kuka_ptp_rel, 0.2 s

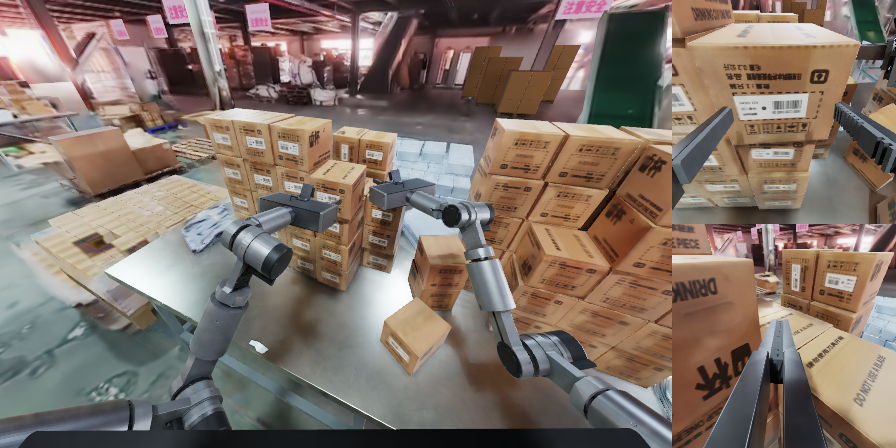R joints 152 -91 -100 -67 23 49 -10, 813 -132 438, 91 37 -17, 37 -93 -1, 0. L joints -117 -118 132 -104 24 72 -15, 691 29 442, 87 -41 -28, -42 -91 1, 78. Torso joints 651. Base. Head 0 36. Camera 141 -1 754, 81 0 -58, 0 -100 0

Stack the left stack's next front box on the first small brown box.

R: PTP_REL {A1 1.29, A2 -0.38, A3 -0.36, A4 3.54, A5 1.06, A6 -2.06, A7 -1.18}
L: PTP_REL {A1 -0.72, A2 0.76, A3 0.54, A4 1.67, A5 0.71, A6 -1.14, A7 -1.92}
L: GRIP(76.0)
